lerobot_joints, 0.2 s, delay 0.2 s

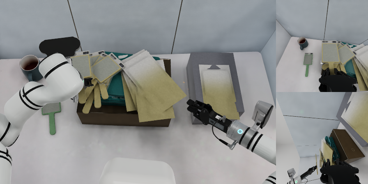R joints 8 127 -36 -86 -103 -99 183, 373 -189 225, 64 73 -24, -16 -18 -97, 28. L joints -61 -95 100 97 140 114 -241, 434 163 257, 42 6 -91, 16 -99 1, 22. Camera -1 -3 1030, 47 -2 -88, -2 -100 1
{"right_j1.pos": 7.6, "right_j2.pos": 126.8, "right_j3.pos": -35.6, "right_j4.pos": -85.9, "right_j5.pos": -103.4, "right_j6.pos": -99.2, "right_j7.pos": 182.7, "right_grip.pos": 45, "left_j1.pos": -61.0, "left_j2.pos": -94.9, "left_j3.pos": 99.6, "left_j4.pos": 97.0, "left_j5.pos": 139.8, "left_j6.pos": 113.9, "left_j7.pos": -241.0, "left_grip.pos": 35}

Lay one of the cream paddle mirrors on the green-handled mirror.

{"right_j1.pos": 7.6, "right_j2.pos": 126.2, "right_j3.pos": -35.9, "right_j4.pos": -85.1, "right_j5.pos": -103.1, "right_j6.pos": -98.6, "right_j7.pos": 183.0, "right_grip.pos": 44, "left_j1.pos": -38.3, "left_j2.pos": -86.9, "left_j3.pos": 97.2, "left_j4.pos": 104.4, "left_j5.pos": 139.2, "left_j6.pos": 103.0, "left_j7.pos": -228.9, "left_grip.pos": 17}
